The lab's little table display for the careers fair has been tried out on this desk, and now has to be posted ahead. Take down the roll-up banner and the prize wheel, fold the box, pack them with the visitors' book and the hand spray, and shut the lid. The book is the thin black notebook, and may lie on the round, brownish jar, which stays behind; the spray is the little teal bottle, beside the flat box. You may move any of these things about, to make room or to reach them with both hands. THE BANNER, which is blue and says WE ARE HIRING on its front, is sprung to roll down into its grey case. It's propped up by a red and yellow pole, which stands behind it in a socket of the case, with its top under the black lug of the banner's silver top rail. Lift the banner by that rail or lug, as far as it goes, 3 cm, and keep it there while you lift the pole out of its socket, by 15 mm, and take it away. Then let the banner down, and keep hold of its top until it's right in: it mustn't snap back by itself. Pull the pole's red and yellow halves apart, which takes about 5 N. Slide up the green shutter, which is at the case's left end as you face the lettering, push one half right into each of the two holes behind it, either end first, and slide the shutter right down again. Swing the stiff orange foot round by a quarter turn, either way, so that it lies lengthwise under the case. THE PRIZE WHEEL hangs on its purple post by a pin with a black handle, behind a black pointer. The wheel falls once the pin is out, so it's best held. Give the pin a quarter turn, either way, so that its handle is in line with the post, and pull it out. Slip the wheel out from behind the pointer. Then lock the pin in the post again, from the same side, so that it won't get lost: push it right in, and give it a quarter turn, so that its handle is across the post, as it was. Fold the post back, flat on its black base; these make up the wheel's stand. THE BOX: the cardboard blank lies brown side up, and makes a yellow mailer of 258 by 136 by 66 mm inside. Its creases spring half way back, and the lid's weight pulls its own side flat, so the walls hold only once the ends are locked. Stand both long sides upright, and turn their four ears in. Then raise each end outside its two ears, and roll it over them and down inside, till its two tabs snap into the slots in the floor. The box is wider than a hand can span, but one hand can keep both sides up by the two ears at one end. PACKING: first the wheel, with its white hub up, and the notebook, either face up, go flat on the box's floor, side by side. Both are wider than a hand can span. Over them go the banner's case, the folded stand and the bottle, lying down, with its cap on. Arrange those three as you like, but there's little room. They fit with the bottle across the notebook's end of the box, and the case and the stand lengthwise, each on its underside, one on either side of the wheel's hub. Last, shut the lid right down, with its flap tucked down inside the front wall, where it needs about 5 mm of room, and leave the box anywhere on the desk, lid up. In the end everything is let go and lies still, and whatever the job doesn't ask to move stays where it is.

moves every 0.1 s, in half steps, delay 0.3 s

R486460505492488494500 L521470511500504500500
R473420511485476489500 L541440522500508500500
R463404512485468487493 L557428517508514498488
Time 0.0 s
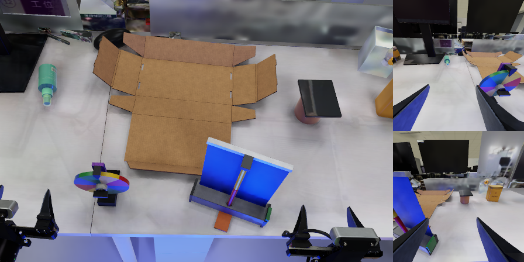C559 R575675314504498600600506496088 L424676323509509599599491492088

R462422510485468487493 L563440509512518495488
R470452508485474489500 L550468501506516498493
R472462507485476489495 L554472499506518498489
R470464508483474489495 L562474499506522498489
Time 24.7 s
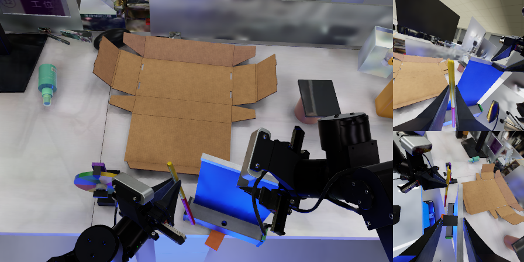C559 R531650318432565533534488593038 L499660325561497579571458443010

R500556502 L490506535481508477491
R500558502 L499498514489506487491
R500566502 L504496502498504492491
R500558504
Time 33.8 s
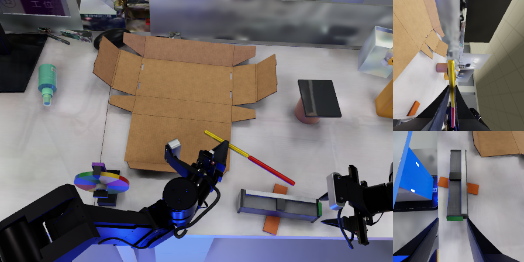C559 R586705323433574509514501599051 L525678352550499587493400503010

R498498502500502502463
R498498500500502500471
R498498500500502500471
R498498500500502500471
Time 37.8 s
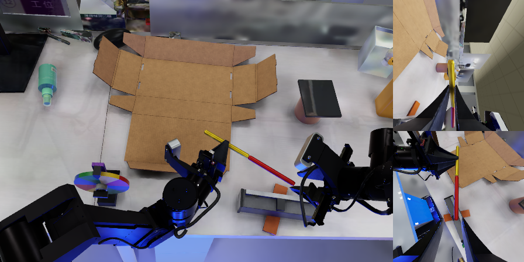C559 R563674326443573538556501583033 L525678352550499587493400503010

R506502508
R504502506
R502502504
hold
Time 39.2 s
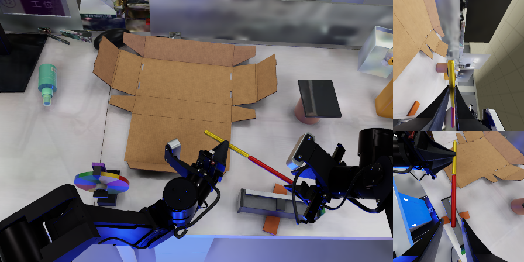C559 R561679329445574538557500582033 L525678352550499587493400503010

R500500500500500502468
R498498500500500502481
R498498500500500502491
R498498500500500502492
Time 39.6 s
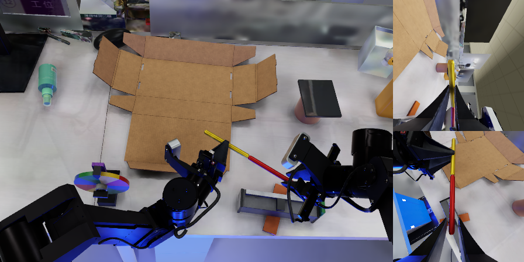C559 R560680330445574538557500582015 L525678352550499587493400503010

R498498500500500500492
R513498489 L494500502
R531498480 L488500507
R543500474 L483500511
R551502473 L473504517
R557506473502500492491 L457506528500486500491
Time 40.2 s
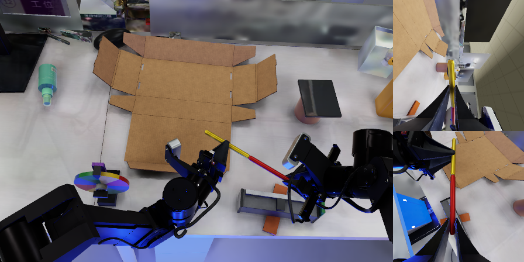C559 R560680329444573538557502582010 L526678351552499586493400503010

R560510469499502490491 L446510541498480500491
R581518470497502486491 L438512549498472502491
R599524471495500482491 L431514558496464502491
R609530474493502478491 L421518568494456502491
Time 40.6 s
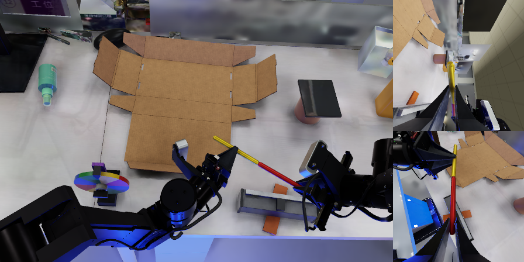C559 R564679326439569538556503583010 L530676348561497579493400502010

R592534501495494480492 L433514556496464502491
R551526527500480496492 L494506500
R550530541500478498492 L506506494
R556534529500478498492 L500504500
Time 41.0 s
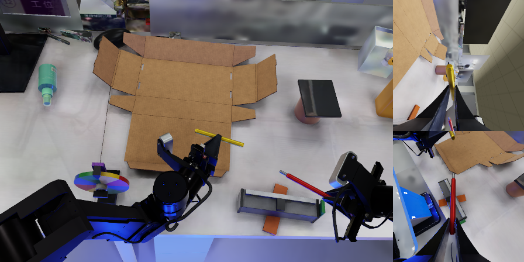C559 R581681322444573538557501582010 L521677355549498587492400502010

R561536517500476498492 L498504502
R565538509500474498492 L498504502
R538522500500482498492 L498504500
R538522492498482498492
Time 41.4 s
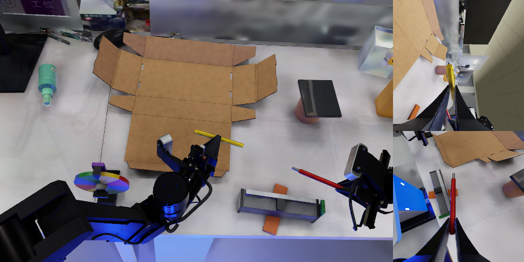C559 R592687330440573532547500588010 L521678355550498587492400503010

R550524491498478500492
R566538491498476500492
R539524486498482500492
R533518474498482500492
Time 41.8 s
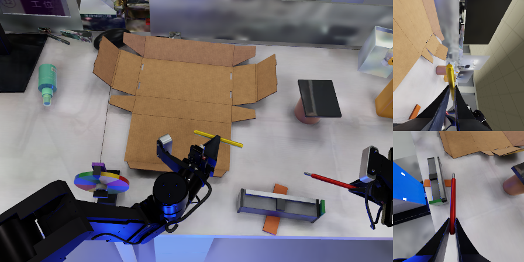C559 R602692332438574526537499593010 L521678355550499587493400503010

R542520464496480500492
R558532455496478500492
R540542454496482500492
R518542459496484502492
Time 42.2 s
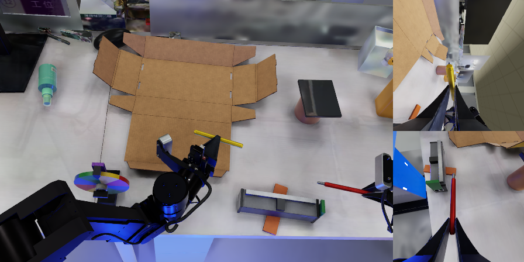C559 R611698331436574520527498596010 L521678355550499587493400503010

R506540468496488502492
R503528478498490500492
R495522484498494500492
R489520491
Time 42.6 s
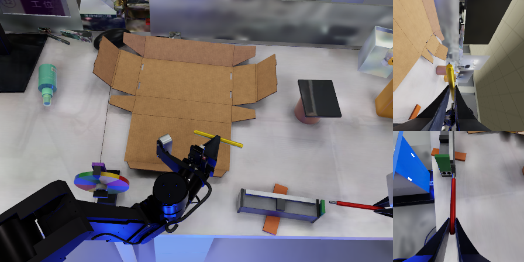C559 R618705325434574513519499598010 L521678355550499587493400503010

R486520493
R488516495
R488514495
R488514495
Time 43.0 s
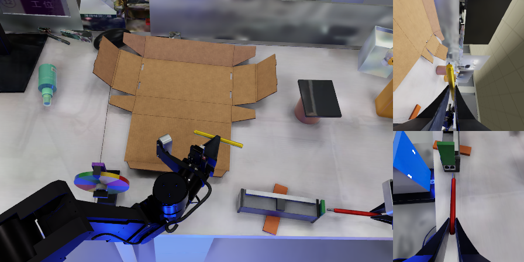C559 R618710323434574512517499598010 L521678355550499587493400503010

R488514495
R488514495
R490508495
R492502494
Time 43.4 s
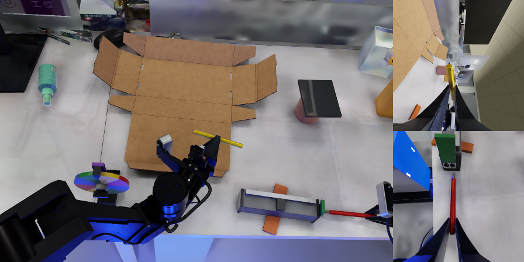C559 R617713323434575512516498599010 L521678355550499587493400503010

R494498494
R494498494
R494498494
R494498494
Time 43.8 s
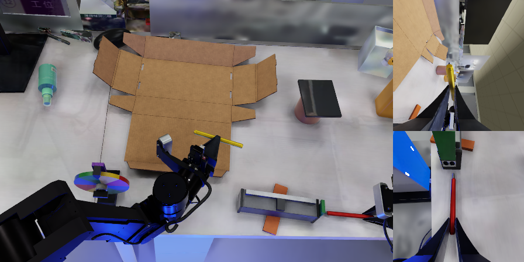C559 R616715323435575512516498599010 L521678355550499587493400503010

R494498494
R496498496
R498500496
hold
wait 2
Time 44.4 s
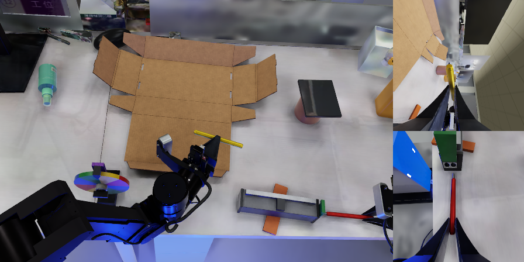C559 R616714323434574511516500599010 L521678355550499587493400503010

R492500500501500510492
R484500501501500520492
R486498503503500516492
R494496502504500508492
R490496505
R482496505
